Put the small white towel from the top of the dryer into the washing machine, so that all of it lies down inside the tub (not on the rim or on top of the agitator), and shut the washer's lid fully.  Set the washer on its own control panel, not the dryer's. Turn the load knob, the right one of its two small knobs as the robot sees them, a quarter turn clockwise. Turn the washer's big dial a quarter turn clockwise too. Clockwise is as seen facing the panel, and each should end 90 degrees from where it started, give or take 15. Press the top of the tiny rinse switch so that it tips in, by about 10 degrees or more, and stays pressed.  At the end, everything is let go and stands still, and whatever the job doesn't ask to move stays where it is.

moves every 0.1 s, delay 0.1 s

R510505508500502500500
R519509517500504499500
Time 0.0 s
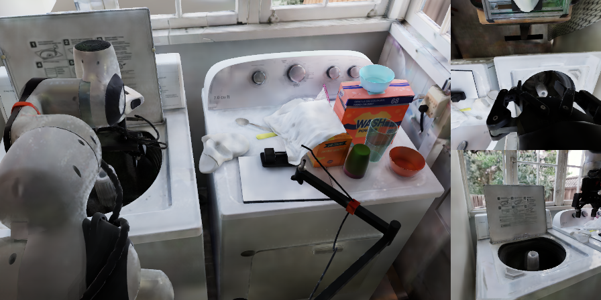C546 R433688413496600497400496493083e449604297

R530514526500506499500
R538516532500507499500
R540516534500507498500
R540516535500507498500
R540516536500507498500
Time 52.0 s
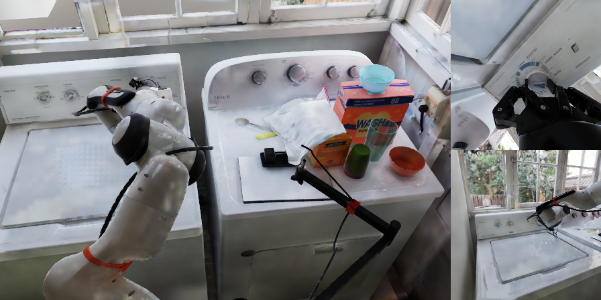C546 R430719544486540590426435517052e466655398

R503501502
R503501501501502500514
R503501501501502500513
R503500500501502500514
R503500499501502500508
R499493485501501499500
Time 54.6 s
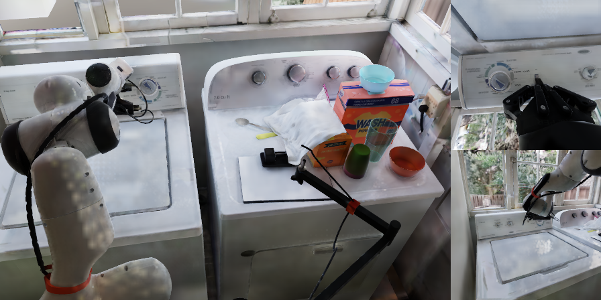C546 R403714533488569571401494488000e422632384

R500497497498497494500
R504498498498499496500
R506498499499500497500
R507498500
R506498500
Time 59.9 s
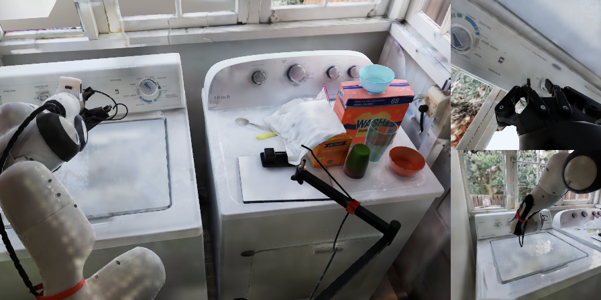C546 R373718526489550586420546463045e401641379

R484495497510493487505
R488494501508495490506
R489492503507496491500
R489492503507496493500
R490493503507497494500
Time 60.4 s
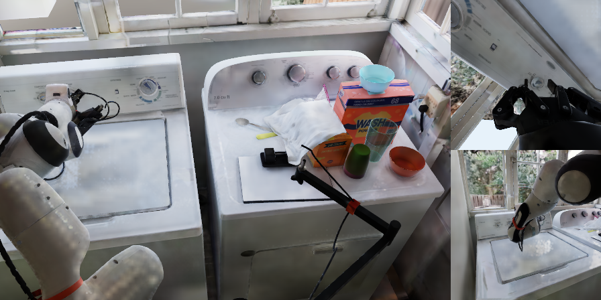C546 R366719525488545589429558461053e396646378

R491493502506497494500
R492493502506498494500
R492493502506498495500
R493493501506498495500
R496493500505499496500
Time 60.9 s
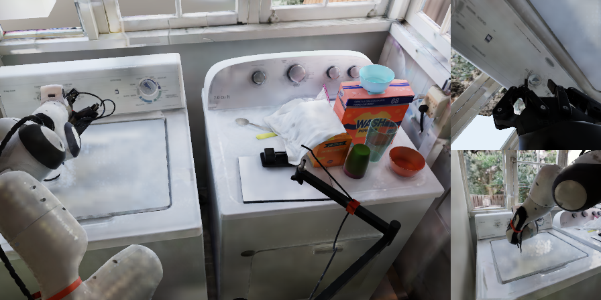C546 R362719526487543589432562460053e394649378

R500492500504499497500
R502491499504500497500
R503491499504500497500e494501495
R503491499504500497500
R502493498503500498500
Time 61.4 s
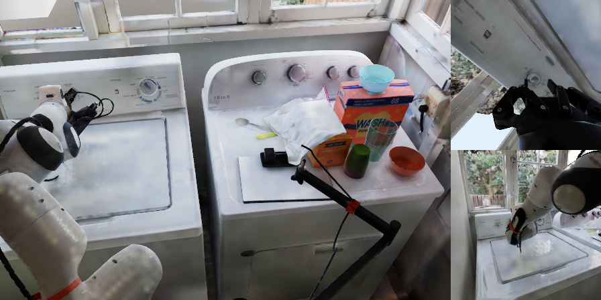C546 R361718527487541590434564461053e393650378

R501497497
R502500497
R502501497
R503501498
R502500498
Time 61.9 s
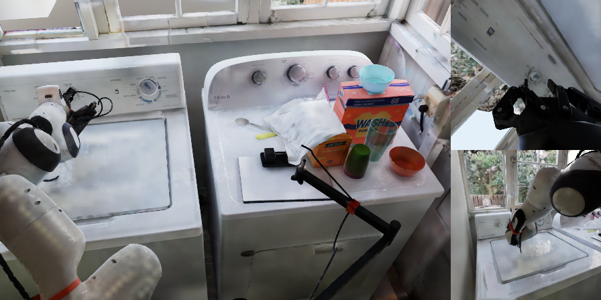C546 R361717526487539591435566462053e392651377

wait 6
R500501504
R500502508
R499504511
R499505513
R498506516
R497507516
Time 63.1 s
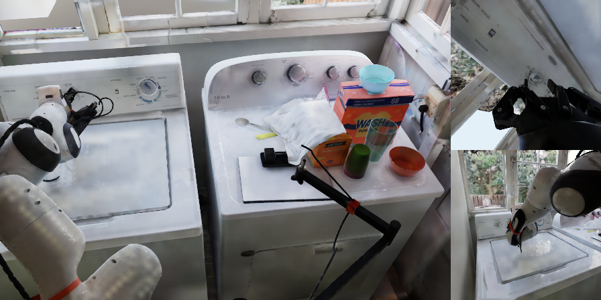C546 R362717526487539591435566463053e392651377

R496509517
R495510518
R495509516
R495508514
R496507512
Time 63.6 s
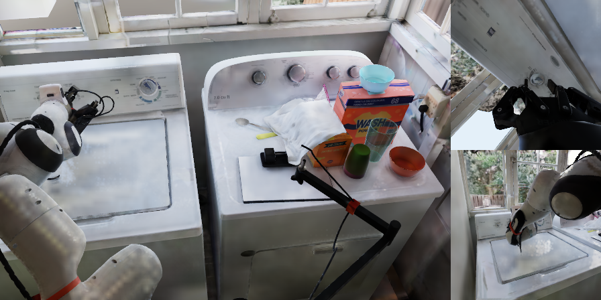C546 R362718529488539591435566463053e392653379

R496507510
R496507509
R496505508
R496503506
R496501504
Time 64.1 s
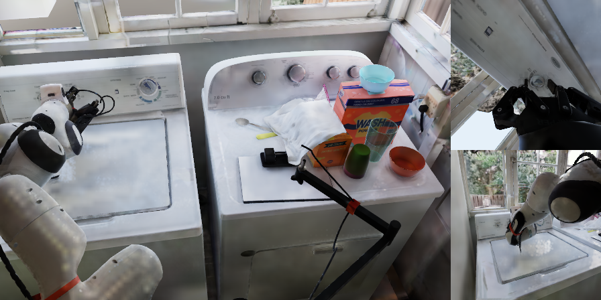C546 R362720531488540591435566462053e392655380

R497500501
R498499500
hold
hold
hold
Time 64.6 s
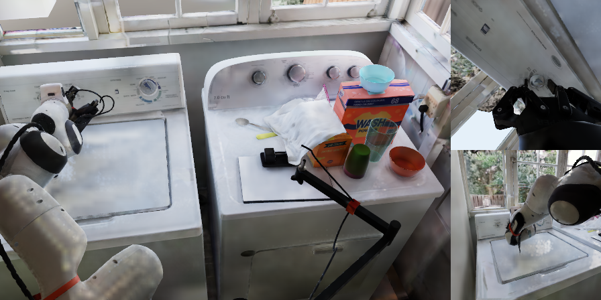C546 R361720532487540591435566462053e392657381

R501500498
R501500498
R501500498
hold
R501500498
R501500498
R501500498
R501500498
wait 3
R500498499
R500498499
hold
hold
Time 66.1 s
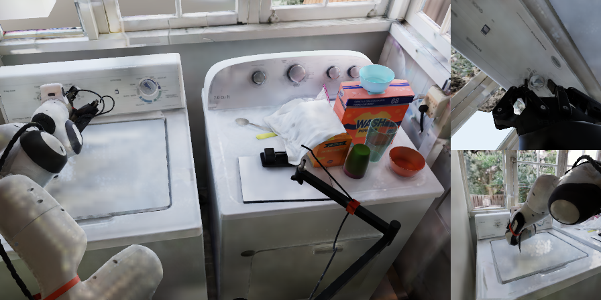C546 R361720532487540591435565462053e392656381

R500500499500500500460
R500501500500500500460
R500500500500500500460
R499500500500500500460
R497502497500500500462
